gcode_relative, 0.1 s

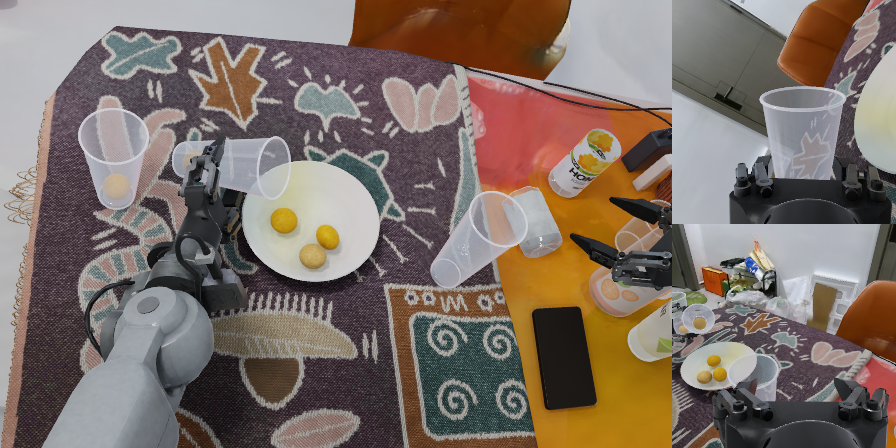R 489 -321 231, 71 50 -50, 57 -82 1, 88. L 637 95 100, 92 -33 -23, -36 -41 -84, 64. Camera 153 212 865, 44 -28 -85, -12 -96 25

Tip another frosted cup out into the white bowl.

T1 G91 G1 X0.0 Y0.0 Z0.0 A0.0 B0.0 C0.0 S89.4
T2 G91 G1 X3.8 Y-2.2 Z-0.1 A1.6 B-0.6 C-0.7 S58.6
